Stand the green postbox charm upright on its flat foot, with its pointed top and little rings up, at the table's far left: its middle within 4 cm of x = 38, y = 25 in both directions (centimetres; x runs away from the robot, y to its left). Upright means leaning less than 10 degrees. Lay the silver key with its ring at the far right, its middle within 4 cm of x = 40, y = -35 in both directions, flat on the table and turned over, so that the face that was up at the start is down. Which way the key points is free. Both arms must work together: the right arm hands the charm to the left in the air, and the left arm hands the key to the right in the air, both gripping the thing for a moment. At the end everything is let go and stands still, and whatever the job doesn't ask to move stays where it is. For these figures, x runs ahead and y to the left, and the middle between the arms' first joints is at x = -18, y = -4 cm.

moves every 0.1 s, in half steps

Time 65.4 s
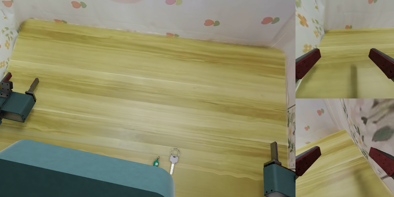C573 R602690271520537591589531467086e562669135 L399701329518538591598501480086e372684192

L514502500498504504500
L528506497497508508500
L552508496496514517493
L574510496495520523493
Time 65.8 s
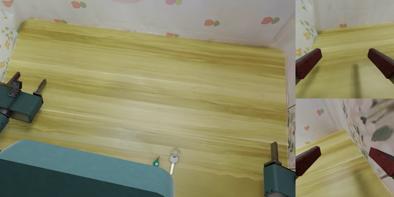C573 R602690271520537591589531467086e562669135 L408702328522542588596508472081e373686196

L596510493493526527494
L610510492491532531500
L614508489489536531495
L615506487489540531500
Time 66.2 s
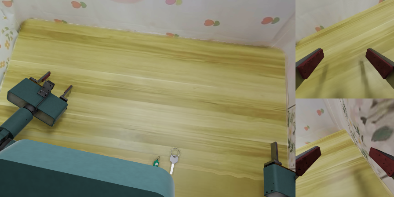C573 R602690271520537591589531467086e562669135 L432703326532554578582526448074e374691212

L615506481489544529494
L614506477487546530495
L612506475489550527495
L608502474489552525500
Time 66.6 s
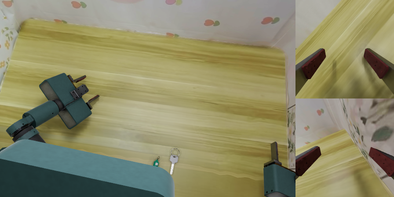C573 R602690271520537591589531467086e562669135 L457705321544569558550535421068e380693236

L601502466489552525495
L597500465489554525495
L592500461489556523495e566476583
L586498460490558519500e570472569
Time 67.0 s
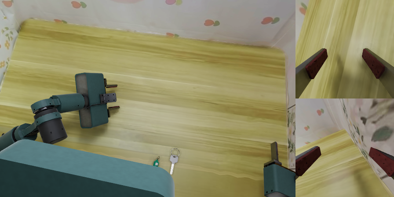C573 R602690271520537591589531467086e562669135 L478705312549581531505533406061e392688258

L581498455490556517495
L577496455492556519500
L571498452494558519500
L565496452496558517500e575458536
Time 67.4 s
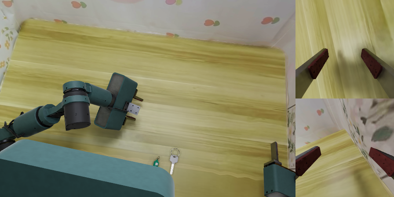C573 R602690271520537591589531467086e562669135 L494704301545589505459526413057e406679272

L561496451496558517500e581458523
L560496447496558515500
L554494448498558514500
L550494446500556516500
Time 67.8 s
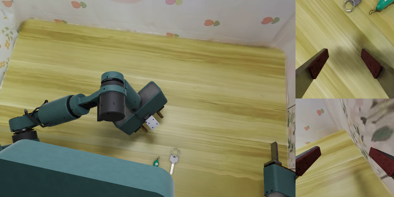C573 R602690271520537591589531467086e562669135 L507703290532594485422517440057e423668277

L548492444502558516500e589446488
L544494445504558516500e593448471
L544494441504556516500
L540492441506556515500
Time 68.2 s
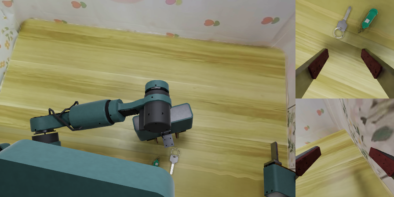C573 R602690271520537591589531467086e562669135 L517701277511597479402507481057e441655274

L533492450505548511500e570444462
L526494459505542509500e563454451
L516500468503528508500
L512500479503516506500
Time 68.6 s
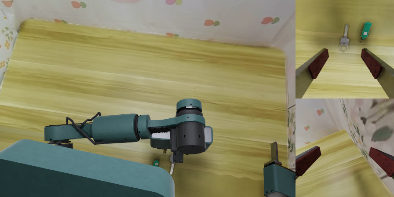C573 R602690271520537591589531467086e562669135 L523699269500598481400501509057e453645267

L503502492500508504500
L500504498e505504487
L498506500e501510488
L498506498
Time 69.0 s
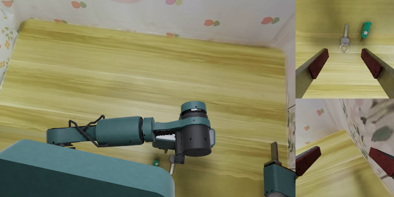C573 R602690271520537591589531467086e562669135 L523699269498598482401500511057e455643265

L496508500
L496508500
L498504500
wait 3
L500506496500502500489
L499514494500502500489
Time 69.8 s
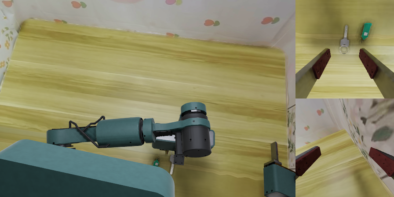C573 R602690271520537591589531467086e562669135 L523700268498598481401500512049e455644264

L499524492500502500491
L499532490500502500493
L497540488500502500495
L497544488e494528481
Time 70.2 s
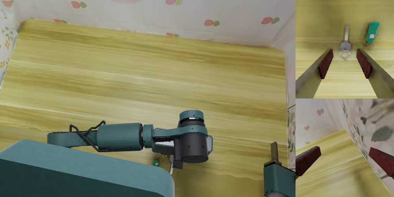C573 R602690271520537591589531467086e562669135 L523707266498598482401500514040e454647263

L499536492
L499528494
L500518498
L500512500
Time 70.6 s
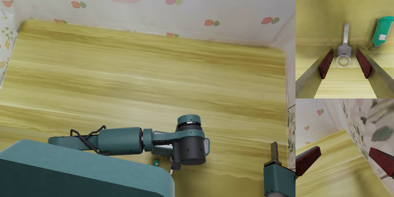C573 R602690271520537591589531467086e562669135 L522713265498598481401500514040e453649261

L500506500
hold
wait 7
L500502500
L500504500502502500500
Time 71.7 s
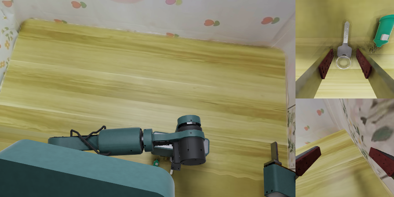C573 R602690271520537591589531467086e562669135 L522713265497598482401500514040e453649261

L500504500
L500504498
L500504500e500510484
L500504500e500510486
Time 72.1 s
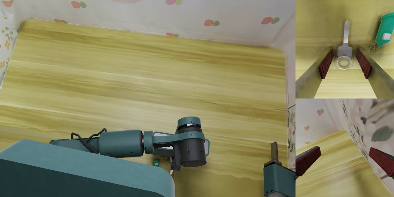C573 R602690271520537591589531467086e562669135 L523714265498598483401500515040e454650259

L500500500
L500500500
hold
hold
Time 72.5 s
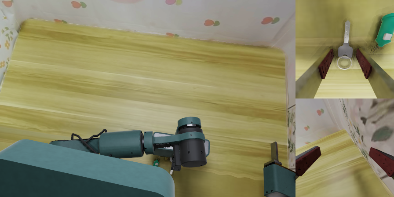C573 R602690271520537591589531467086e562669135 L523714265498598482401500515040e454650259

L500500500500500500460
L500500500500500500460
L500500500500500500476
L500500500500500500476
L500500500500500500476
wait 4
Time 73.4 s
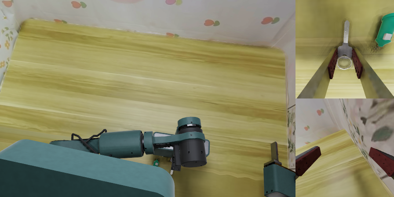C573 R602690271520537591589531467086e562669135 L523714265498598482401500515024e454650259

R492498503502498502492 L498494500
R487496506502498504492 L494486501
R475494511505496506489 L486476504496496500490
R466494516507492507491e526500495 L481470506492490499490
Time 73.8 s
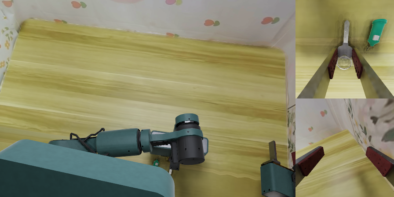C573 R598688273517534592589536471074e563670136 L521710266498598480401501512024e453652259

R454490521509490509488e532502496 L473468513482480498490e484520502
R444486524511488509490 L466470518472472499490e481518508
R433484528513486513488 L464476520464464498490
R427482530514484515491 L463482526457460497490
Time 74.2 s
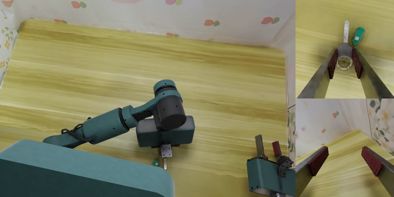C573 R585685278505527596587545483057e566671136 L514704269507590458401502488024e448656262

R425482531514484515488 L465482528453458495490
R425482529514484515490 L467480528453458493490
R425482527514484517488 L471478529453460493490
R425480527514484515491 L473476531451460493490
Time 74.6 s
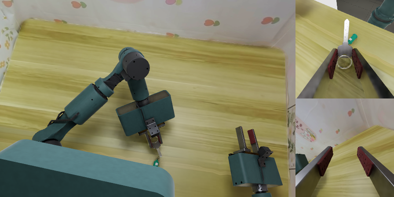C573 R568681285490516598583556499041e569674140 L507699275529569433410497458024e441660266

R422480525514484515488 L478474533451462493490
R422480525514484515490 L480472533451464493490
R424480523514484515494 L484468534449464494490
R422480521514484515500 L486466536447466492490e463510526
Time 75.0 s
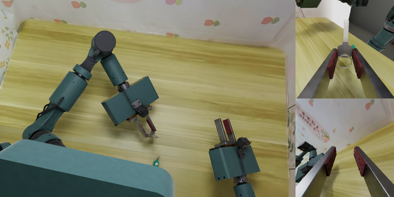C573 R551677290477504597575565515030e570678146 L503693282551538423424479439024e435661271

R422480519514484515500 L492464537447468492490e463508526
R422480519514484515500 L496462537447470494490
R422480519512484513500 L500458538445472496490
R423480517512482513500 L505458540443472496490
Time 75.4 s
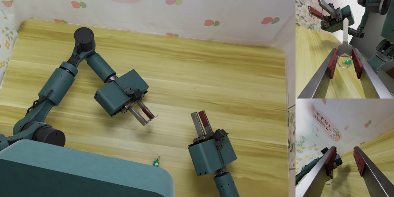C573 R534673294465491593565570530029e570682153 L503684290570503428437454437024e429662275

R429480514512484513500 L513454541443474498490
R435482511511488511500 L519450542444478500490
R449486508509490509500 L520454538450482502490e495510493
R458490507505490507500 L520460532456486503490e500516482
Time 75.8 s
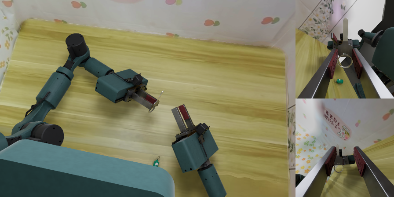C573 R521670296458482589556572541029e570685160 L506674299580478444447430452024e428663275

R472492505503494506500 L514474521470490501490
R480494504502496504500 L512482513482494500490
R490498501 L507492505490498501490
hold
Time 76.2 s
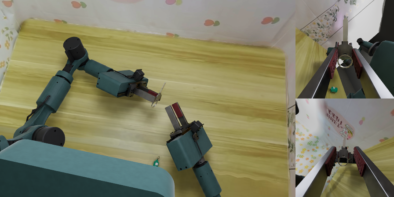C573 R518669297456480587553573544029e570686163 L508671302582472451450424459024e429664273

hold
hold
R497498506
R493494513498500502500
R488492521496502502500
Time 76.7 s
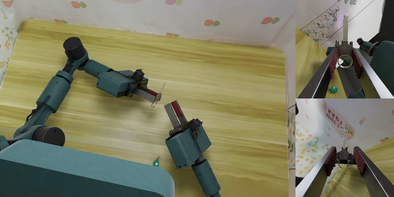C573 R517668299456480588552574543029e568687165 L508671302582472451450424459024e429664273

R485490528494502503500
R484488534496500504500
R482488538496502504500
R485490532
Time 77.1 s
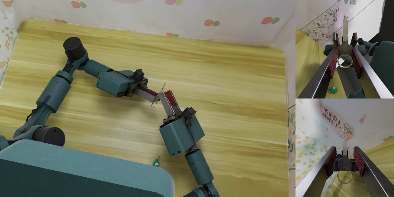C573 R513666306458482589550577540029e562688170 L508671302582472451450424459024e429664273

R489492523
R492496517
R495496511
R498498504500500500471
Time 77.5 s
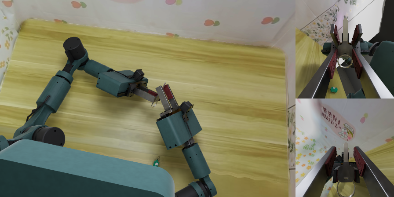C573 R511665309458482589550577540022e560688174 L508671302582472451450424459024e429664273

R500500502500500500471
R500500500500500500487
R500500500500500500494
R500500500500500500494
R500500500500500500495
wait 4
L500500500500500500515
